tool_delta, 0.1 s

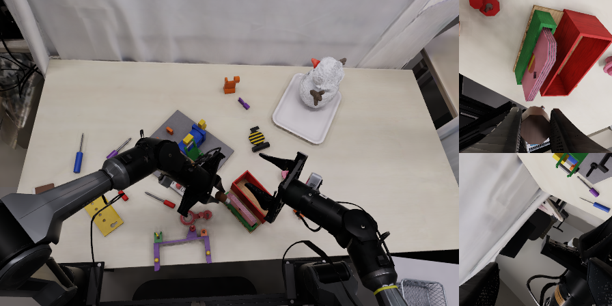R 129 588 223, -74 30 60, -34 60 -72, 68. L 41 686 199, 56 83 -10, 51 -24 83, 21. Camera 859, 10 91 41, 99 -11 0

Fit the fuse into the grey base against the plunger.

R525505518485505505501 L519499509505511514479
